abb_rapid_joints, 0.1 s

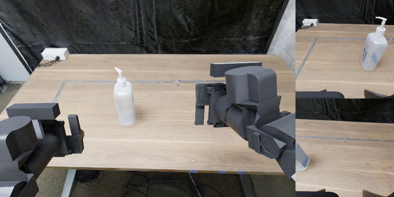R joints 24 73 70 -29 17 11, 354 -139 253, 85 6 -52, 7 -100 -1, 73. L joints 2 51 41 -14 1 0, 310 259 204, 91 2 -41, 2 -100 1, 74. Camera 38 21 643, 69 3 -73, 2 -100 -2
T_ROB_R: MoveAbsJ [23.9,73.1,69.5,-29.2,16.9,10.8], vmax, fine, tool0;
T_ROB_R: g_MoveTo 73.5;
T_ROB_L: MoveAbsJ [2.4,51.3,41.2,-14.4,1.2,0.1], vmax, fine, tool0;
T_ROB_L: g_MoveTo 74.0;

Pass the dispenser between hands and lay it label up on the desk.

T_ROB_R: MoveAbsJ [32.1,77.9,68.1,-26.5,26.0,16.8], vmax, fine, tool0;
T_ROB_L: MoveAbsJ [3.4,44.9,29.8,-6.8,2.5,1.1], vmax, fine, tool0;
